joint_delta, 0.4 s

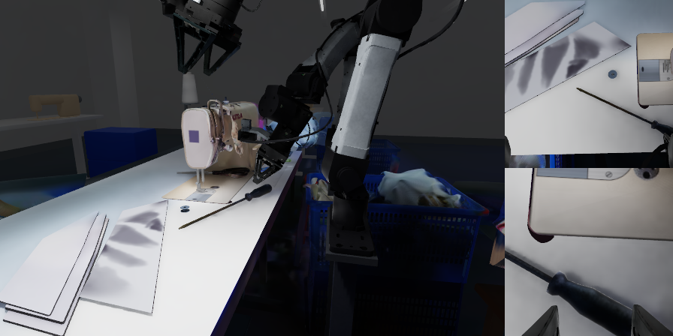R joints 56 77 39 -33 25 48, 207 19 60, 52 0 -85, 6 -100 3, 46. L joints 13 78 99 -84 6 12, 276 204 305, 46 0 -89, -1 -100 -1, 98. Camera 45 723 265, 24 -94 -25, -97 -25 0

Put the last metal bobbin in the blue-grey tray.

R467721702637448311499
